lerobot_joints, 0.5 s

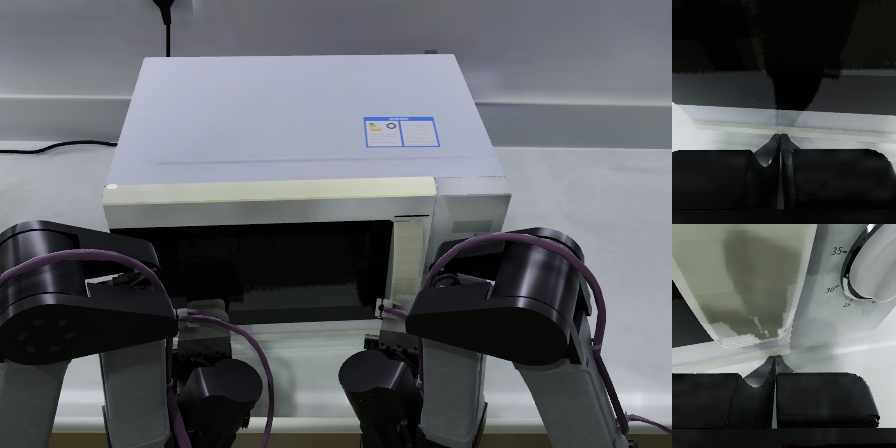R joints 66 118 21 75 76 18, 261 -124 17, 98 -20 -9, -19 -98 6, 0. L joints -67 113 14 71 -77 -23, 244 154 17, 97 20 -11, 19 -98 -8, 0. Camera -255 -13 714, 73 -2 -68, -1 -100 2
{"right_j1.pos": 65.9, "right_j2.pos": 118.4, "right_j3.pos": 21.1, "right_j4.pos": 75.3, "right_j5.pos": 76.4, "right_j6.pos": 17.9, "right_grip.pos": 0, "left_j1.pos": -66.5, "left_j2.pos": 112.8, "left_j3.pos": 14.0, "left_j4.pos": 70.8, "left_j5.pos": -76.6, "left_j6.pos": -22.6, "left_grip.pos": 0}

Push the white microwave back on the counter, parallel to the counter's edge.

{"right_j1.pos": 63.0, "right_j2.pos": 117.2, "right_j3.pos": 26.3, "right_j4.pos": 76.7, "right_j5.pos": 79.4, "right_j6.pos": 16.8, "right_grip.pos": 0, "left_j1.pos": -63.4, "left_j2.pos": 109.5, "left_j3.pos": 18.2, "left_j4.pos": 71.2, "left_j5.pos": -78.1, "left_j6.pos": -23.5, "left_grip.pos": 0}
